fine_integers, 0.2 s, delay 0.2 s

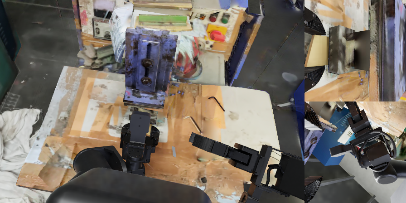R 385 -95 207, 17 98 9, -57 2 82, 88. L 500 41 27, 84 3 -54, 3 -100 -1, 60. Camera -6 -10 841, 60 3 -80, 15 -99 7
38537,-9482,20699,-3852,17656,18402,8842,49984,4143,2660,-27393,-353,-14971,5953

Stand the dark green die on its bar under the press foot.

38541,-9472,20725,-3847,17670,18403,8922,50111,4073,2379,-27407,-368,-14995,4516
